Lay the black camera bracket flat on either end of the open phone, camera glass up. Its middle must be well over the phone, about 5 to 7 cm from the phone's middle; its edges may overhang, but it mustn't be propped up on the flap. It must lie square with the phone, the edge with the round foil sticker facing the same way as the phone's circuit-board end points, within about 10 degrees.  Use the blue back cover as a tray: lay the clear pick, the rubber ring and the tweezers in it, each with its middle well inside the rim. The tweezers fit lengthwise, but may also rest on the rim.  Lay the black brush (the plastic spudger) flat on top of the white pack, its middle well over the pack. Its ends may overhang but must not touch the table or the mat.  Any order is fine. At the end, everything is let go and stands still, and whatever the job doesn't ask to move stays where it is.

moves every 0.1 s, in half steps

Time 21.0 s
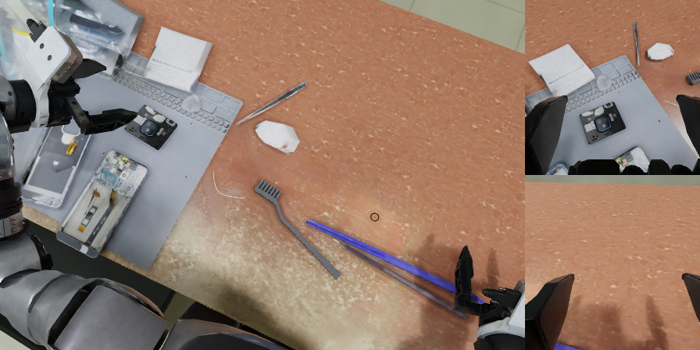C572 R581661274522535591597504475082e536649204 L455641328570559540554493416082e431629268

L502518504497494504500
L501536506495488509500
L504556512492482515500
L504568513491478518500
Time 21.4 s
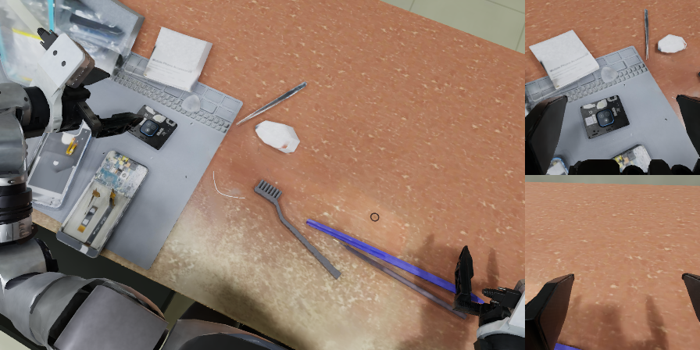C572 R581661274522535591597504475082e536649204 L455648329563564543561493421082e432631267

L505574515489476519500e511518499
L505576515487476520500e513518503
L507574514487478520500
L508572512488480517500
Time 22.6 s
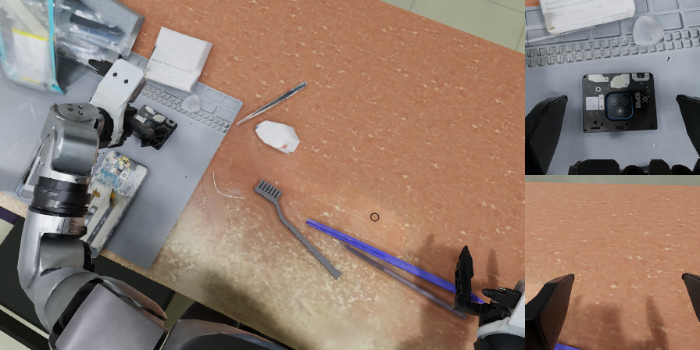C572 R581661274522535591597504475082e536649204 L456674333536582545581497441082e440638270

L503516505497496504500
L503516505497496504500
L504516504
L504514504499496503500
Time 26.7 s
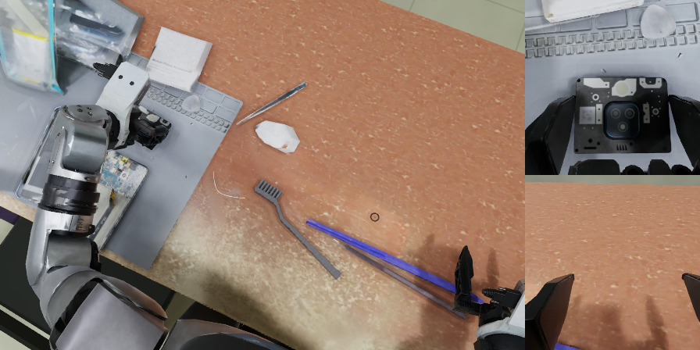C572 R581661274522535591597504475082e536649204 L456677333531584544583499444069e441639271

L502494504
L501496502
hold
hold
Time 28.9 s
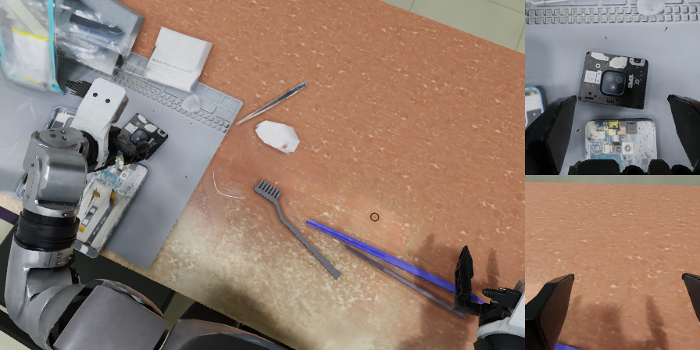C572 R581661274522535591597504475082e536649204 L451670324529583547586499449074e436639263

L504528518496514500513
L504516513499510498500
L503514510500508500500
L503514510500508500500
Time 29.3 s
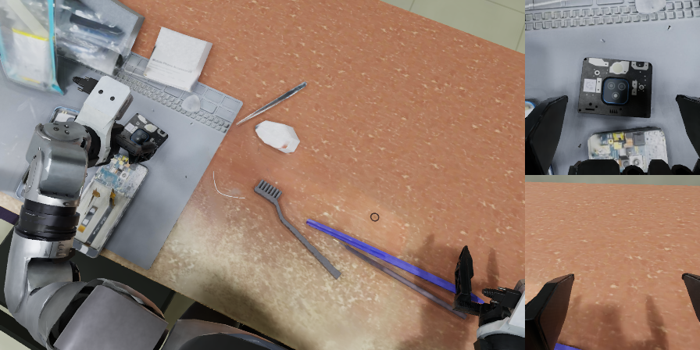C572 R581661274522535591597504475082e536649204 L452673326532583545583498444081e436638264

L503516510498508501500
L501514511498508501500
L503514510498510501500
L503514510498508501500
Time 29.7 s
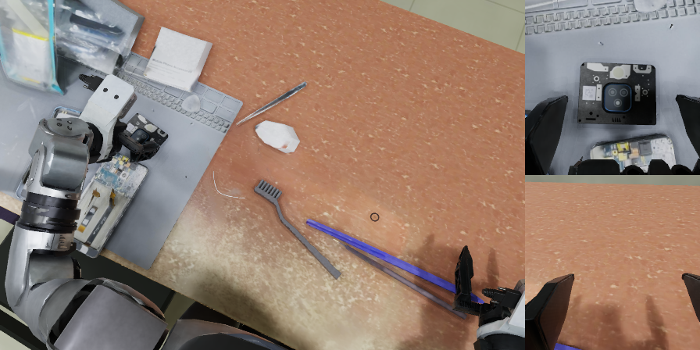C572 R581661274522535591597504475082e536649204 L452675327534584542580497440081e437638266

L501508506
L499504503
hold
hold
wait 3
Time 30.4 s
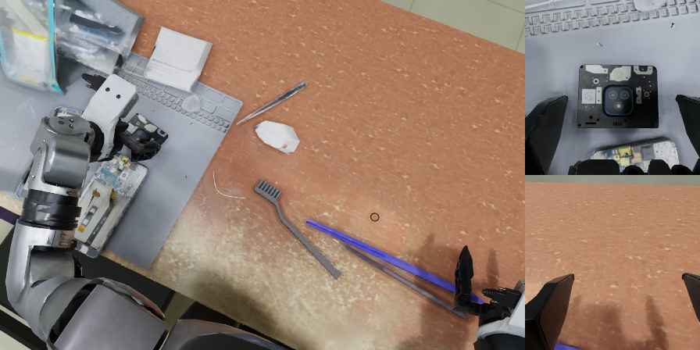C572 R581661274522535591597504475082e536649204 L452676328535584542579497439081e437638266

hold
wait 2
L498510501
L496520497
L498526496
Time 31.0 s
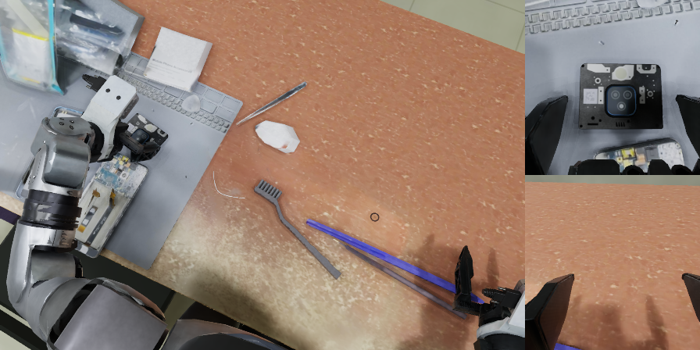C572 R581661274522535591597504475082e536649204 L452678328535584542579498438081e437638266

L500528496
L498526496
L499524498
L501516497
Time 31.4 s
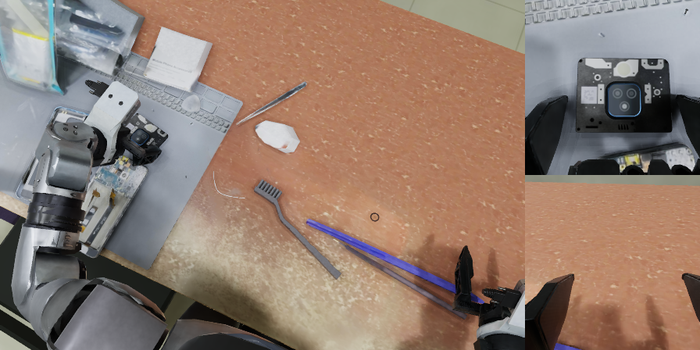C572 R581661274522535591597504475082e536649204 L452681328535584542579498438081e438639266

L503510496
L501510493497498499478
L501510493497498499478
L499510494497498499488
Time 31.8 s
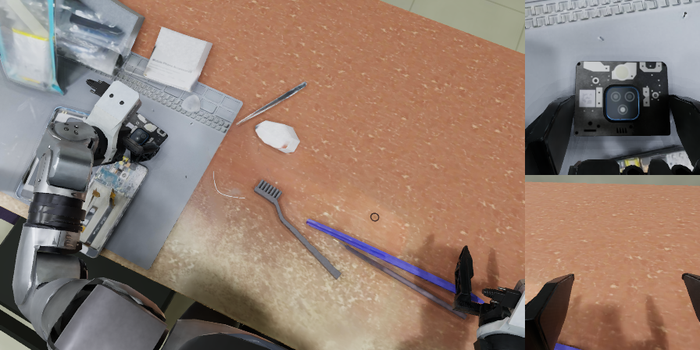C572 R581661274522535591597504475082e536649204 L452681328535583542578499438069e438639266

L498510492497498499491
L498510492498498501491
L498510492496498502491
L498498496
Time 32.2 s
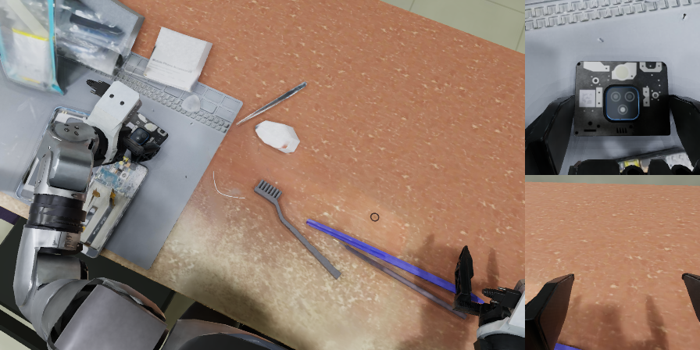C572 R581661274522535591597504475082e536649204 L452681329536583543578499438069e438640265

L499488498
L499468498
L501448502
L504452507
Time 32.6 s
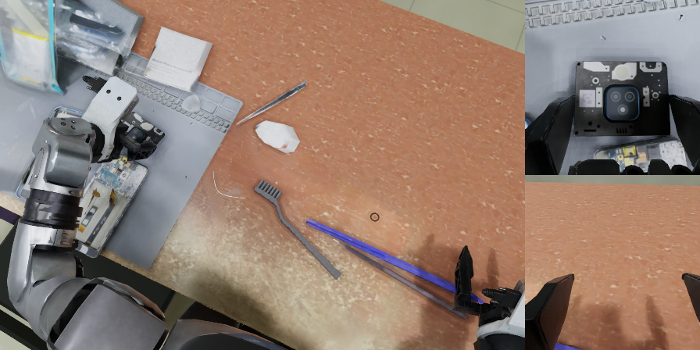C572 R581661274522535591597504475082e536649204 L451677328533585541579498439069e437638266

L504472504
L504486504
L504486507
L503488505
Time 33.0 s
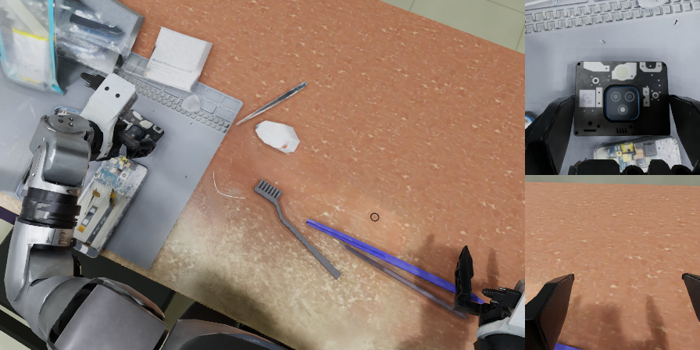C572 R581661274522535591597504475082e536649204 L452676328533585541580498439069e437637267

L503488505
L503490505
L502494504
L502496504
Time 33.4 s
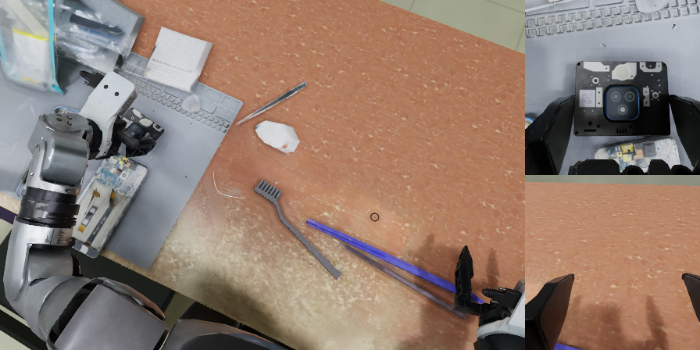C572 R581661274522535591597504475082e536649204 L452675328534584541579498439069e436637267

L501496502
hold
hold
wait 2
L496482493500496500490
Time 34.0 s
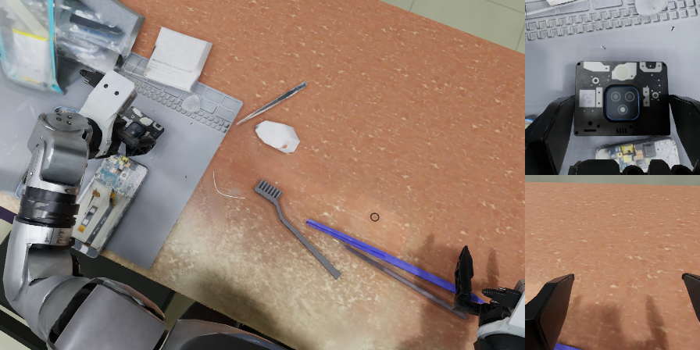C572 R581661274522535591597504475082e536649204 L452674328534584542579498439069e436637266

L494466487500494500490
L483464461499484498490
L477474444499476498490
L482484455499480498490
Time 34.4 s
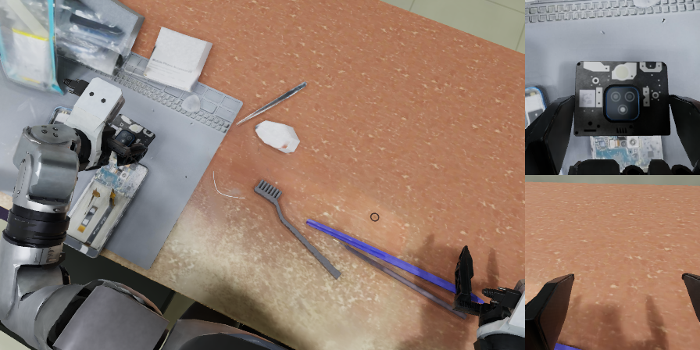C572 R581661274522535591597504475082e536649204 L449669322531584545584498446069e434637262

L486502467500484500490
L487518469500486500490
L486526467500486500490
L486520476501488502490
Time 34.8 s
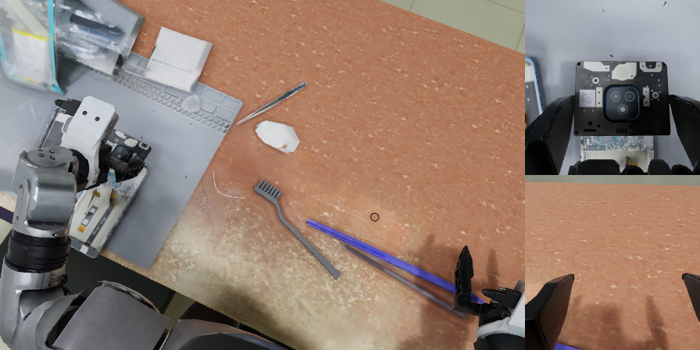C572 R581661274522535591597504475082e536649204 L448671316529583547588497452069e435640256

L488520486499492503490
L491520491
L492524493
L494528492
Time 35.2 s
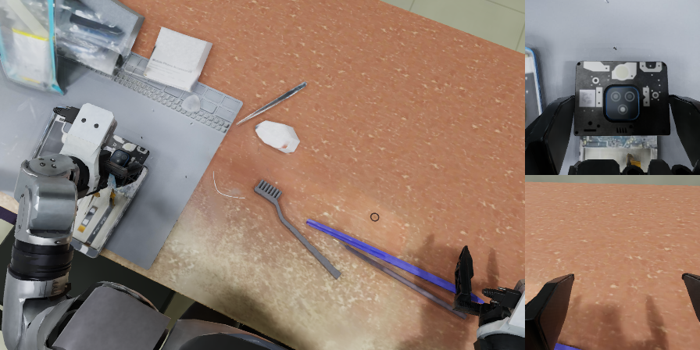C572 R581661274522535591597504475082e536649204 L447673316527583549589498454069e436641254

L496528491
L496528491
L496524491
L496518491
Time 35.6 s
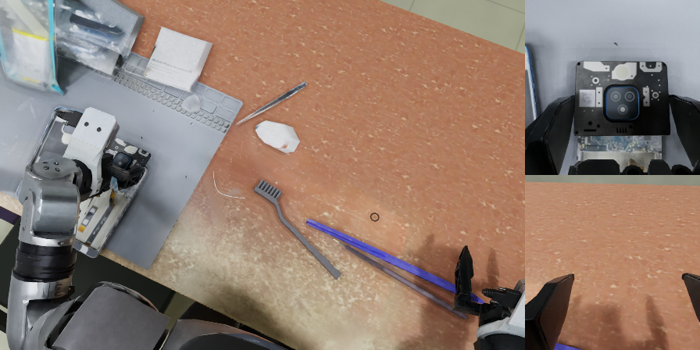C572 R581661274522535591597504475082e536649204 L447675316527583549589498454069e437642253

L496512491
L496512491
L496512491
L496512491
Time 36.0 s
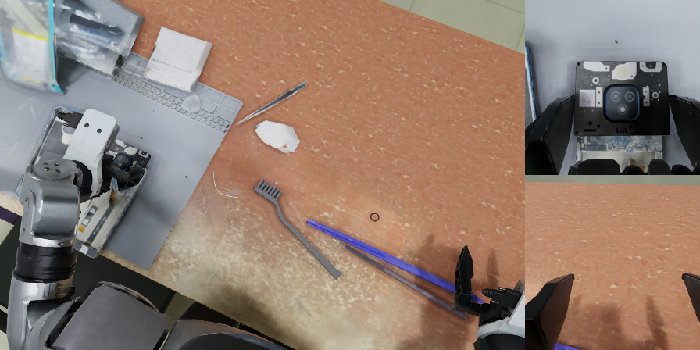C572 R581661274522535591597504475082e536649204 L447676316527583549589498454069e437642253

L498508492
L500504496
hold
hold
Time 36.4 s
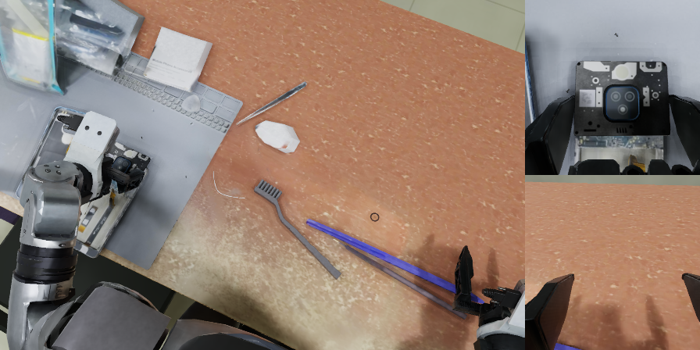C572 R581661274522535591597504475082e536649204 L447677315526584547589498455069e437642252

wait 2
L498502496500498500490
L497506490500496500490
L496508488
L496506491503496501490
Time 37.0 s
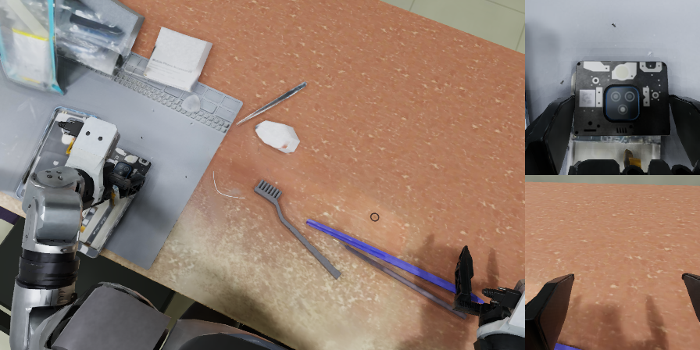C572 R581661274522535591597504475082e536649204 L447679313526584547590497456069e438643251

L496502500
L497500504
L497500504
hold
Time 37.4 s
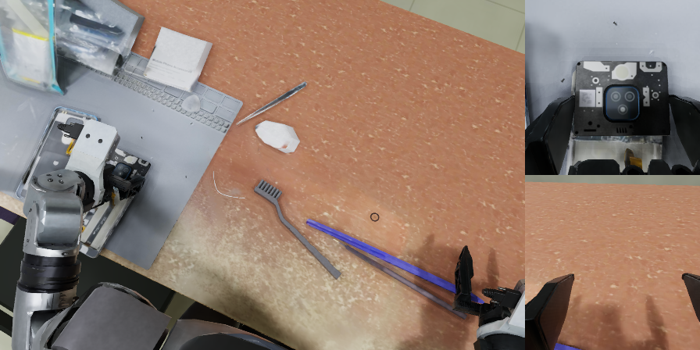C572 R581661274522535591597504475082e536649204 L447679313525584549590498457069e438643250

hold
hold
L498500501500498500514
L498500501500498500508
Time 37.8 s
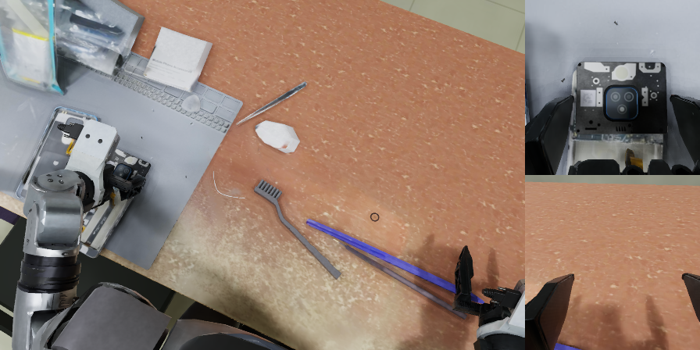C572 R581661274522535591597504475082e536649204 L446679313525584549590498457075e438643250

hold
hold
hold
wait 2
L504482498500502500500
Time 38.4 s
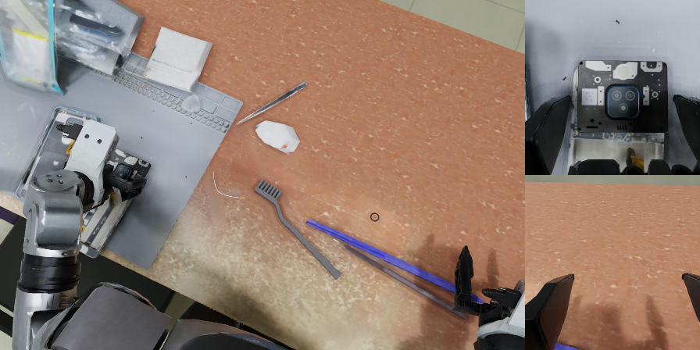C572 R581661274522535591597504475082e536649204 L446679313525584549590498457077e438643250

L508462498500504500500
L531446496500516500500
L551444490501524497500
L569458486499532498500
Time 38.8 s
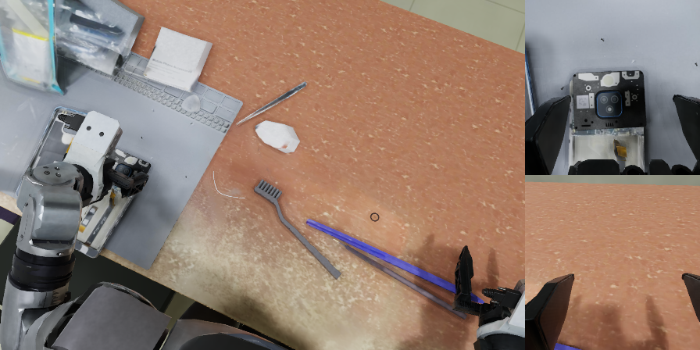C572 R581661274522535591597504475082e536649204 L450671312528584547587499450077e436641253

L581472484499536498500
L588484484499540498460
L589492481499540498460
L588498479500542500465
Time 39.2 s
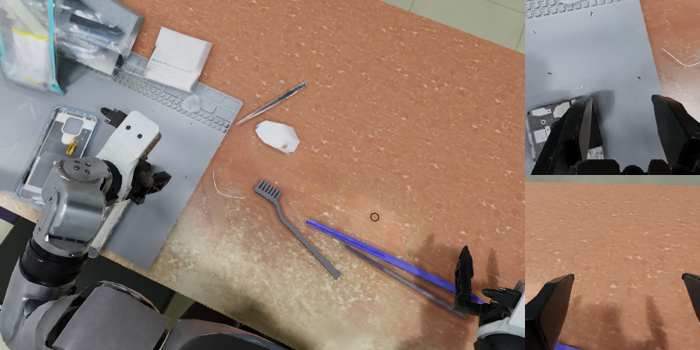C572 R581661274522535591597504475082e536649204 L463668310537584541576498435043e435640256

L588500479500542500484
L586500480500542500495
L586500480500542500500
L585502478498540501500
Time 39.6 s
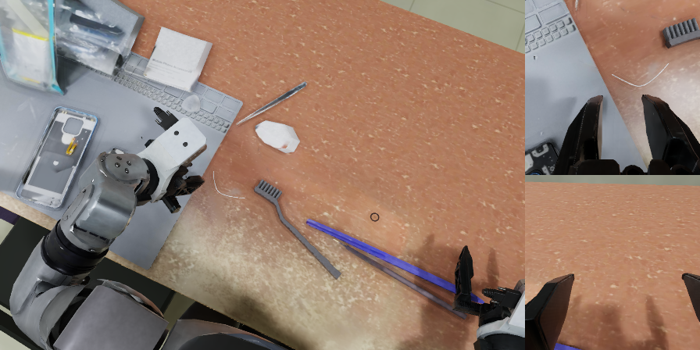C572 R581661274522535591597504475082e536649204 L479667307547583530556499417028e438640263

L585502478498540501500
L584504476498540501500
L582504475498542501500
L580506476496540502500
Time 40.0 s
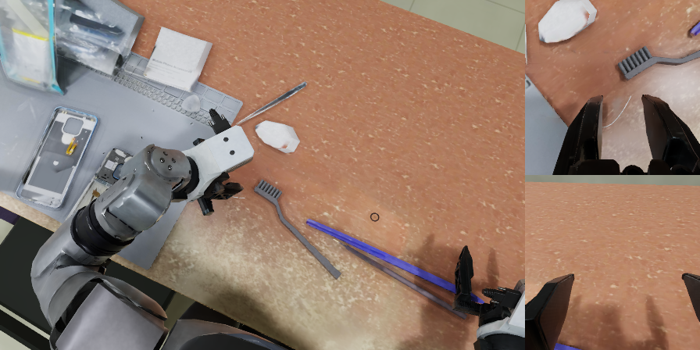C572 R581661274522535591597504475082e536649204 L494667304553583518535499406028e444640272

L580506476496540502500
L580506476497540504500
L582506475498542501500
L582506475498542501500
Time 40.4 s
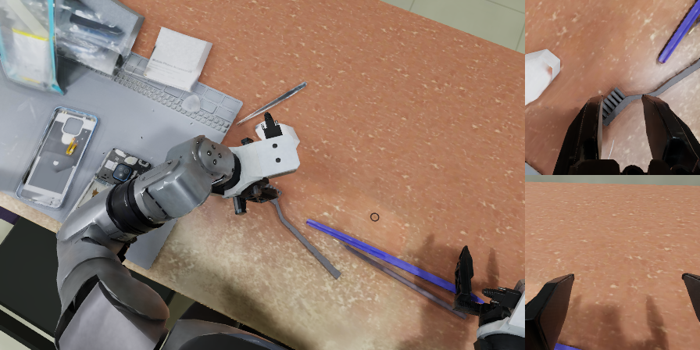C572 R581661274522535591597504475082e536649204 L507667302555583508515499401028e450639279

L582506475498540501500
L582504475498540501500
L581504478498540501500
L581502478498542501500
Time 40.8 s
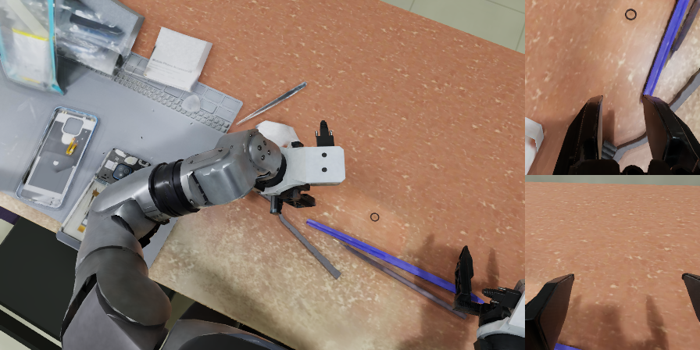C572 R581661274522535591597504475082e536649204 L523668298555583492488499401028e461637287

L582502480498542501500
L580504481500540500500
L575506485500536500500
L549502491503526501500
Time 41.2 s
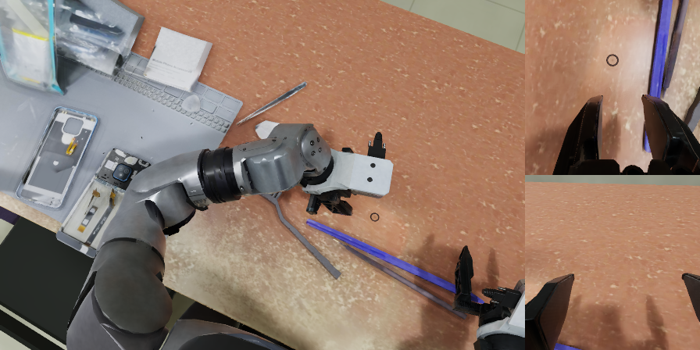C572 R581661274522535591597504475082e536649204 L535669295552583480468497405028e472634290

L540508496503520501500
L538510497502520499500
L543510497503520496500
L535506498503516496500
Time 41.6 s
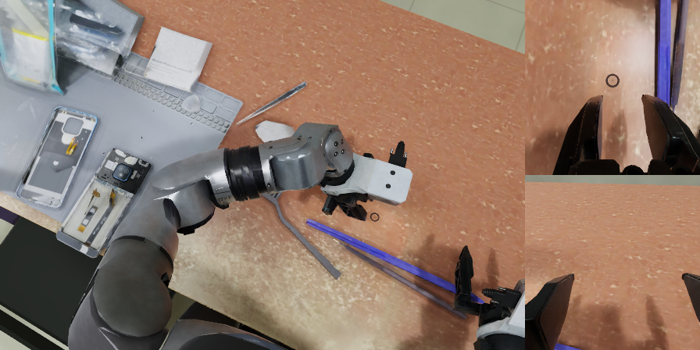C572 R581661274522535591597504475082e536649204 L541672293549583474457496410028e478633290

L525500501504510498500
L517500503504508498500
L514500502504506498500
L514502502503506496500
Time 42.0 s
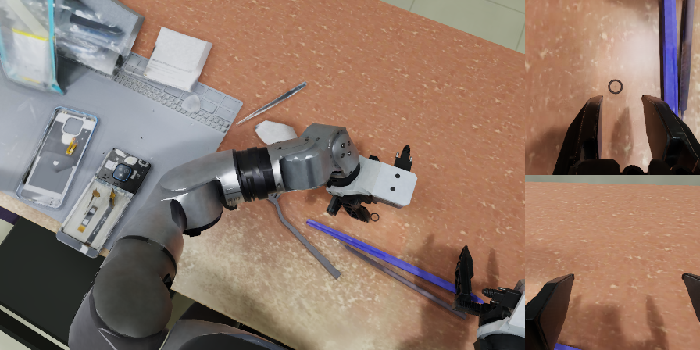C572 R581661274522535591597504475082e536649204 L543675293547584472454496411028e481633289

L514502502503506496500
L514504502503506496500
L514506502503504496500
L513500500
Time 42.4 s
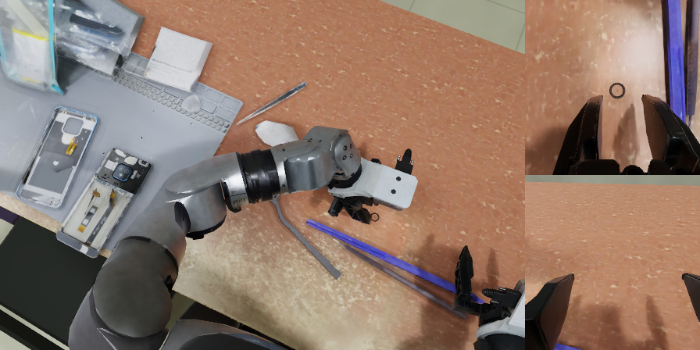C572 R581661274522535591597504475082e536649204 L544677293547583471452496412028e482633289

L512494501
L509490500
L509490500
L509488500
L509488500
L509488500
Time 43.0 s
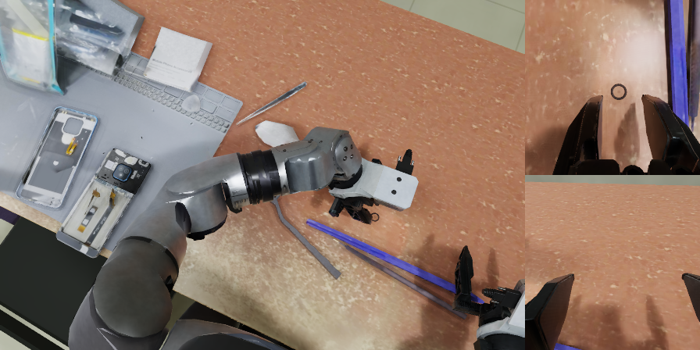C572 R581661274522535591597504475082e536649204 L545677293547583471452497412028e482633289

L507490501
L504494500
hold
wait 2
L503512496
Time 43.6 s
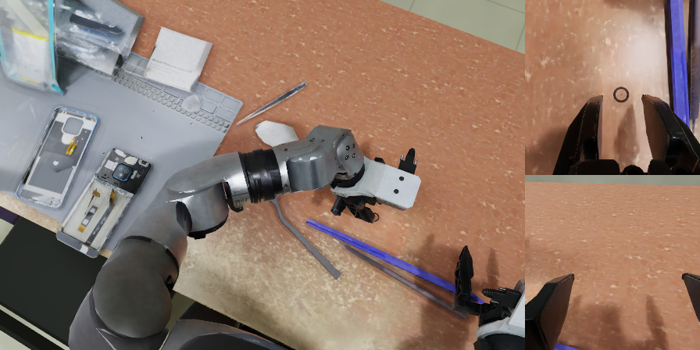C572 R581661274522535591597504475082e536649204 L545676293548583472452498413028e482633289

L504524494
L500530500
L496532502
L495528503
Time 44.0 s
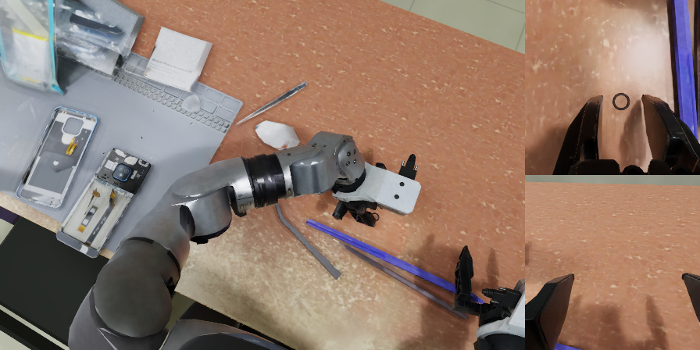C572 R581661274522535591597504475082e536649204 L546680292548583472451499413028e483634288

L493528504
L495518503
L494514501
L491514500500498504481
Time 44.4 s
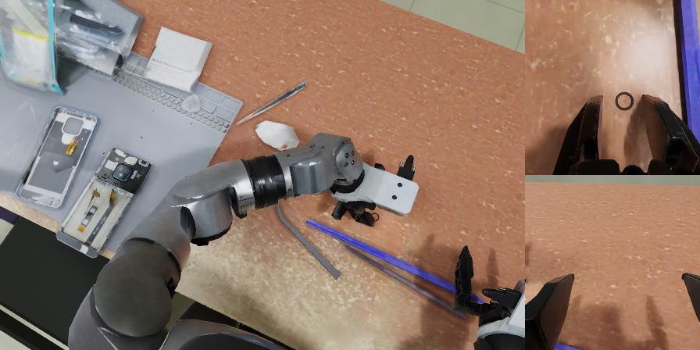C572 R581661274522535591597504475082e536649204 L547681293549582472451500413024e484634287

L492512502500498504481
L489512501498498505490
L488514499498498505500
L490512498498498505500
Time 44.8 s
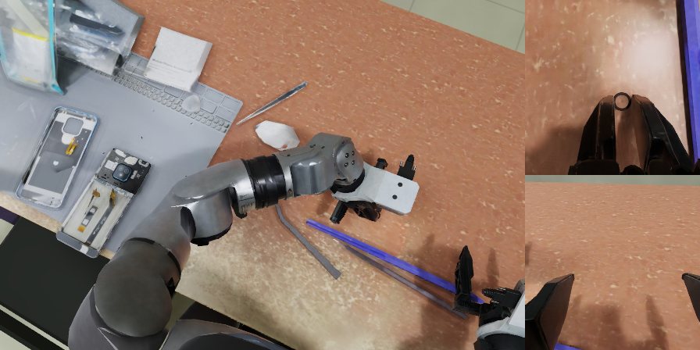C572 R581661274522535591597504475082e536649204 L547681293550582472451501413013e484634287

L490512498
L495502498498498505505
L497490499
L497470499
L501450497
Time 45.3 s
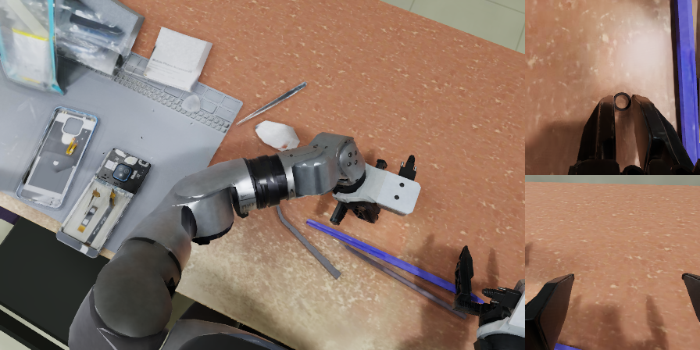C572 R581661274522535591597504475082e536649204 L546679292546584472452497413013e484634287

L504456503
L505474502
L505488502
L506488504
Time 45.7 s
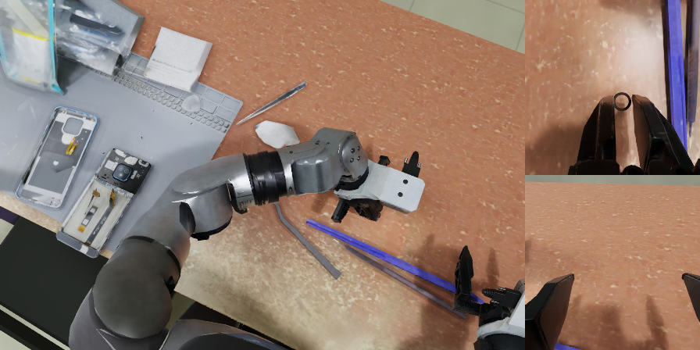C572 R581661274522535591597504475082e536649204 L546677292546584472452497413013e484633288

L506488504
L506488504
L504492503
L501496502
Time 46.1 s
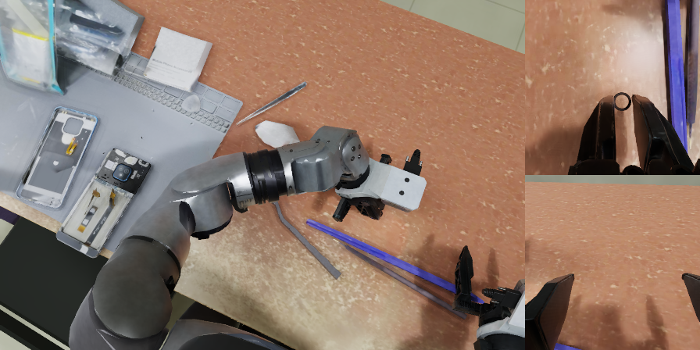C572 R581661274522535591597504475082e536649204 L546675292547584472452498413013e484632289

hold
hold
hold
hold
L492484502500498500500
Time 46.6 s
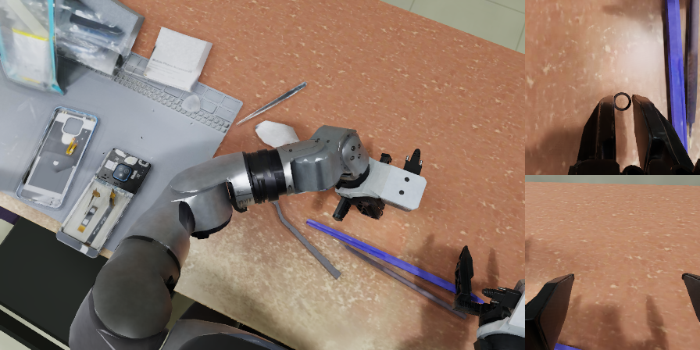C572 R581661274522535591597504475082e536649204 L546675293548583472452498413013e483632289

L484468503500494500500
L461464508500486500500
L444468508497480499500
L431480509497474499500
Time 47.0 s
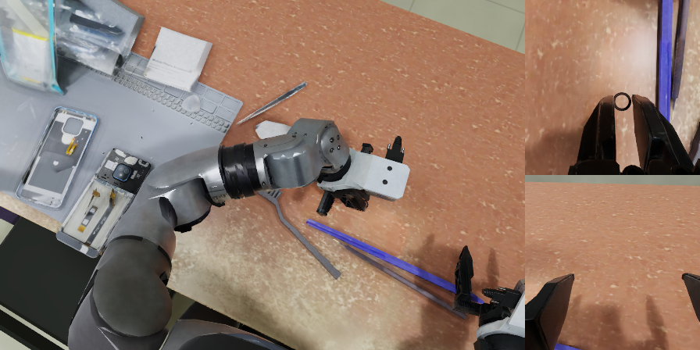C572 R581661274522535591597504475082e536649204 L538670295550583477460498408013e475633290

L429484510499472498500
L428490513500472500500
L429492515502472499500
L429496515501472497500
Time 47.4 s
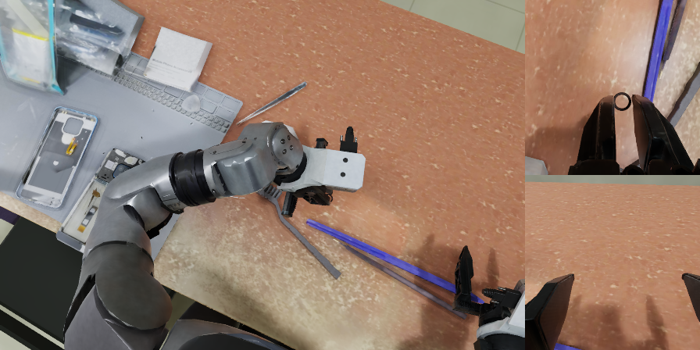C572 R581661274522535591597504475082e536649204 L525669297553584485476498403013e463635288

L426496517501472497500
L427494520501470497500
L427494520502470499500
L426496521500470500500
